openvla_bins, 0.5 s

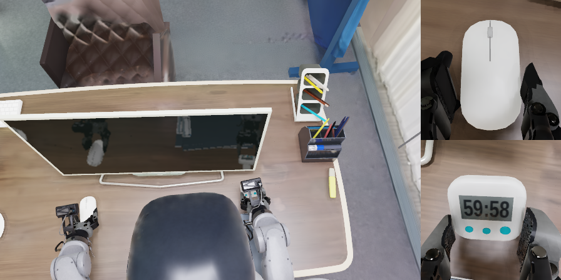R 151 198 1218, -16 -42 89, 98 -20 8, 64. L -458 270 1203, -15 -48 86, 98 -19 6, 60. Camera 1248, -1 -41 -91

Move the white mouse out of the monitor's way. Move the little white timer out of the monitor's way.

136 135 142 128 128 128 212 119 138 141 128 128 127 183
